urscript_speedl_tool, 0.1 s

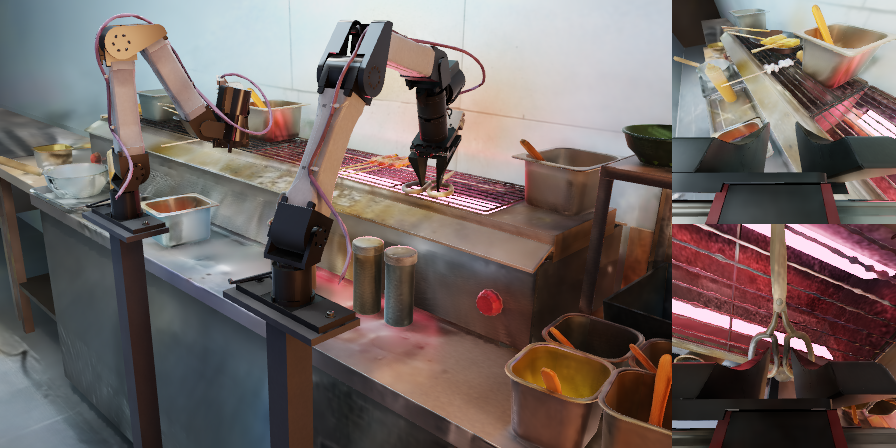R 199 343 1311, 16 93 33, 88 1 -47, 32. L -276 317 1651, -22 7 97, 98 1 22, 40. Camera 575, 0 32 95, 100 0 0

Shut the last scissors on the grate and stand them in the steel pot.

speedl(in_tool([0.004, 0.001, 0.006, 0.00, 0.00, 0.00]), a=5) # right
rq_move(175) # right
speedl(in_tool([0.000, 0.000, 0.000, 0.00, 0.00, 0.00]), a=5) # left
rq_move(135) # left
